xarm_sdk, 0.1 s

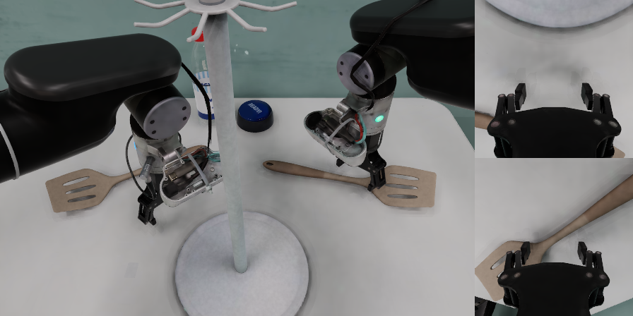R 568 -201 31, 9 -15 -98, 84 54 -1, 69. L 519 152 32, 12 13 -98, -76 65 0, 68. Camera 180 22 501, 68 0 -73, -4 -100 -4
right.set_servo_cartesian([567.5, -201.5, 30.8, -179.6, 10.0, 122.6])
right.set_gripper_position(840)
left.set_servo_cartesian([519.2, 151.9, 31.6, -180.0, 10.2, -130.4])
left.set_gripper_position(833)

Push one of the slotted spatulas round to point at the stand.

right.set_servo_cartesian([569.0, -199.7, 26.3, -179.8, 10.1, 122.8])
right.set_gripper_position(846)
left.set_servo_cartesian([518.4, 151.0, 23.9, -180.0, 9.9, -130.3])
left.set_gripper_position(850)
